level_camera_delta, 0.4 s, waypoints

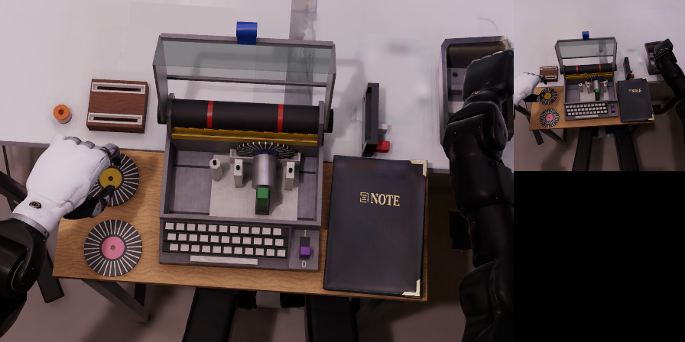R 379 1209 490, 25 96 11, 1 -11 99, 39, tips -28 88 162, -32 146 176, -34 100 113, -51 109 108, -69 116 101. L -204 1087 315, 34 93 13, 34 -25 91, 29, tips -11 107 153, -9 165 147, 8 124 97, 22 122 94, 44 125 93. Camera 1267, 0 96 28, 100 0 0

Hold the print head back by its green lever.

R453449475515477487498t500500500i500500500m500500500 L623517549496493501497
